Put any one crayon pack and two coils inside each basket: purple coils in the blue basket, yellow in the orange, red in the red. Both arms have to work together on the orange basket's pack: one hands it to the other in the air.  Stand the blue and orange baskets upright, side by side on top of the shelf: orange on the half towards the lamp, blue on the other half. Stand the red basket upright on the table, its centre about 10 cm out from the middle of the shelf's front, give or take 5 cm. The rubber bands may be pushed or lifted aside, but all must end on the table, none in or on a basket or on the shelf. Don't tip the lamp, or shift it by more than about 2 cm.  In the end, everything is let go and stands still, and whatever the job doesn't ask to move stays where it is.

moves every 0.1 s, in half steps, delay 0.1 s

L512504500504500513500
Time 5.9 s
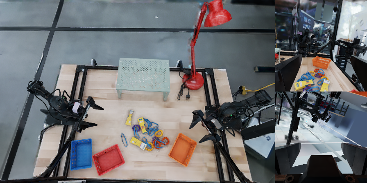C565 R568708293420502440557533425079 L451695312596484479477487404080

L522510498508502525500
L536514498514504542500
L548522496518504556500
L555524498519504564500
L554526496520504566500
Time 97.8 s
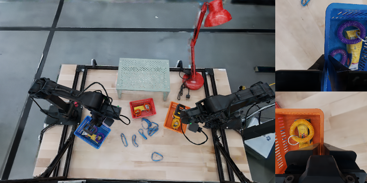C565 R560712317482598508593519468003 L447716310488598483457480412003

R464454618502484500498 L532454588497434494499
R463460622502484500498 L534458589496434489499
R463470624500484500498 L534464591498432490499
R461476625500482502498 L532468592499434496499
R461488627500484502498 L532474590498432500499
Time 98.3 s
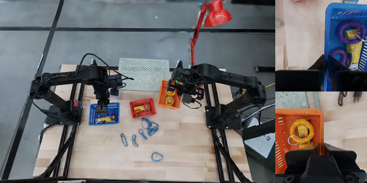C565 R551702347481598503596519480003 L456705333506598480511479403003

R461492627502484502498 L532478592498434500499
R461496627502484500498 L532484590498434500499
R460496627502484500498 L532488590498434498499
R467514601500488500498 L532494590497434505498
R475532578500490500498 L532498592494432511499
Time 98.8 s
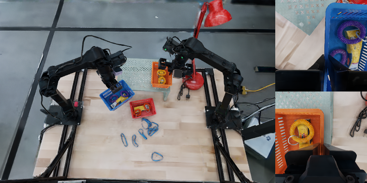C565 R542702379480598501598520493003 L464701355516598485563478426003

R487540539 L532498592495432507499
R495538515 L532498592498434502499
R498522498 L532498592500434500499
R500506500 L532498592500434498499
L525518575500444498499
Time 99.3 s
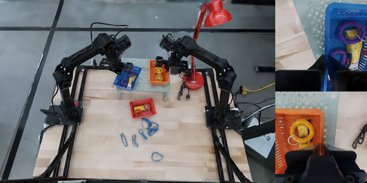C565 R540709386480598500598520497003 L472701378518598493594481473003

L521534559500456500499
L511542530500478502499
L502538512500492500499
L498522500
L500508500
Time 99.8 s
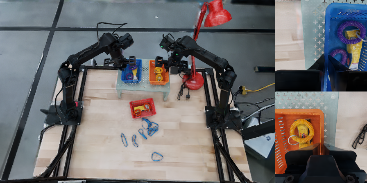C565 R540709386480598499598520496003 L475709388519598499598481498003

hold
hold
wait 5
R500498500500500500522 L498500500500502502523
R502496500500500500522 L498498500500500502522
R502494500500500500516 L498496500500500500516
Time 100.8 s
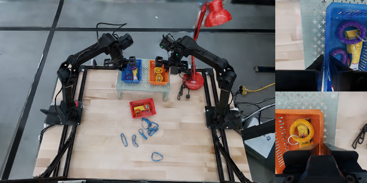C565 R540709386481598499598519496014 L475709388519598498598481498014

R500494498 L500494500
R508470497 L491472497
R515450495 L483448497
R551444469 L448446473
R585452442 L415454446
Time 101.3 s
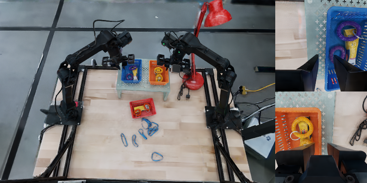C565 R543703385481598499598519496023 L472703387519598499598481498023

R578468446 L422470447
R560480459 L438482460
R529492479 L468494479
R509496492 L490496492
hold
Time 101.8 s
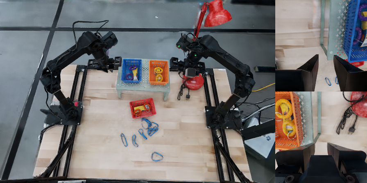C565 R557697375481598499598519496023 L458696377519598499598481498023

hold
hold
hold
hold
hold
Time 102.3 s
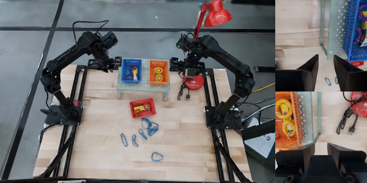C565 R557697375481598499598519496023 L458696377519598499598481498023

hold
hold
hold
hold
hold
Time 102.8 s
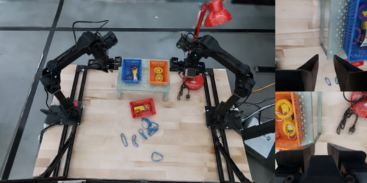C565 R557696375480598499598520496023 L458696377520598499598480498023

hold
hold
hold
hold
hold
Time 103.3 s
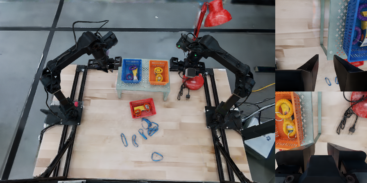C565 R557696375480598499598520496023 L458696377520598499598480498023

done
